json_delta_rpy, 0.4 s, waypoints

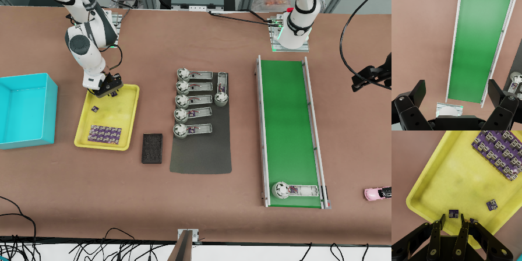R 347 -385 29, -2 -1 -100, 54 -84 0, 46. L 551 508 466, -5 5 -100, 12 -99 -6, 88. Camera 885 23 1039, -32 0 -95, -2 100 1

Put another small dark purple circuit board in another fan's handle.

{"right": {"position": {"x": 4.5, "y": 0.5, "z": -9.7}, "rotation": {"roll": 0.1, "pitch": -1.1, "yaw": 0.3}}, "left": {"position": {"x": 0.0, "y": 0.0, "z": 0.1}}}
